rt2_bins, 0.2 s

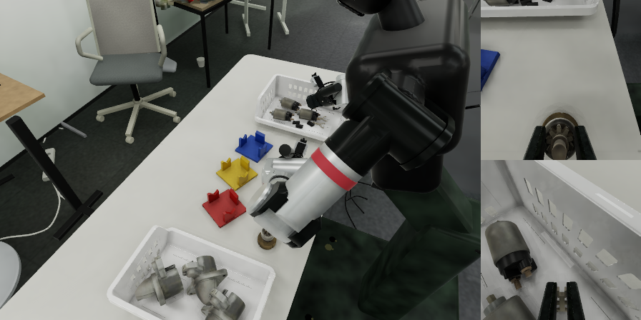R 263 -508 56, 56 -44 -71, -62 -78 0, 8. L 186 -35 82, 2 -67 -74, -100 -2 0, 28. Camera 41 691 913, 31 -61 -73, -89 -45 0

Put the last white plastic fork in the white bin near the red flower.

0 128 128 128 128 128 128 180 129 127 129 127 128 128 93
